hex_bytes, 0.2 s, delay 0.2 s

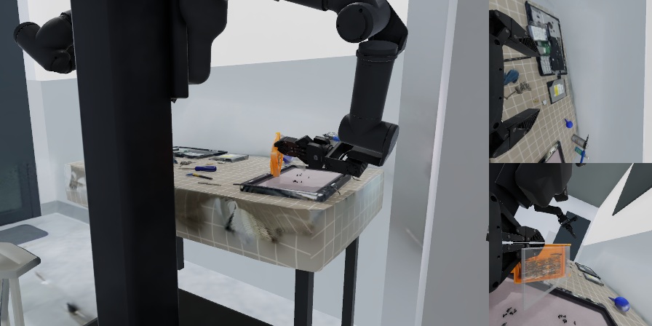R 108 126 1007, -78 -10 62, 17 91 37, 4. L -300 -5 1392, 62 57 54, 66 0 -75, 108. Camera 253, 0 18 98, 100 0 0

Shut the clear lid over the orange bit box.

84382F81A76D7CC75FFFF800800800800800800000
